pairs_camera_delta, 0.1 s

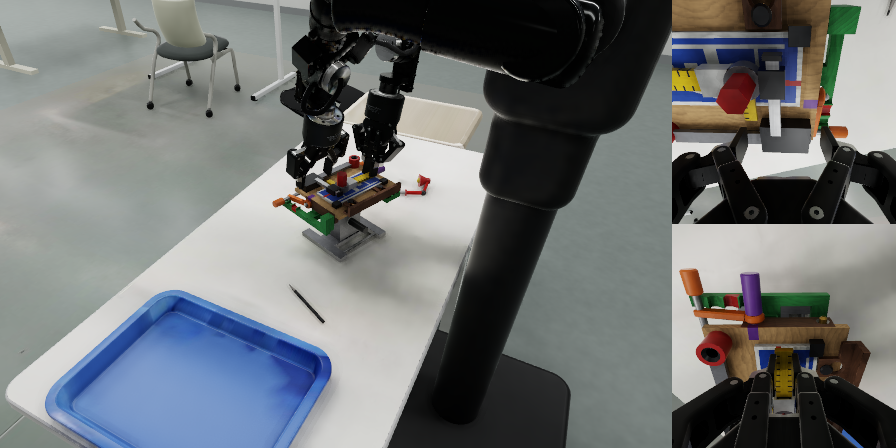R 75 -119 1023, -17 87 47, 67 45 -59, 17. L -47 -96 989, -16 65 74, -74 42 -52, 73. Camera 677, 1 -80 -60

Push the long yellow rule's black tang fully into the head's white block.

R: position x=-2 y=+0 z=+2 rotation rx=+0.1 ry=+0.1 rz=+0.0 grip=-17 | L: position x=+0 y=-7 z=-8 rotation rx=+0.1 ry=-0.2 rz=+0.2 grip=+1
